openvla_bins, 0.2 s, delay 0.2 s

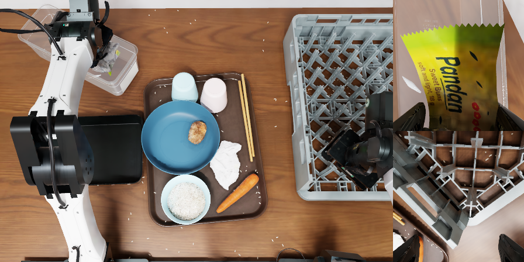R 308 65 739, 0 15 99, 73 68 -11, 61. L -266 -222 885, -22 -18 96, 49 -87 -5, 49. Camera 889, -1 -33 -94

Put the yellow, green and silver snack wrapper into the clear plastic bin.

128 128 128 128 128 128 158 130 132 138 121 129 128 101
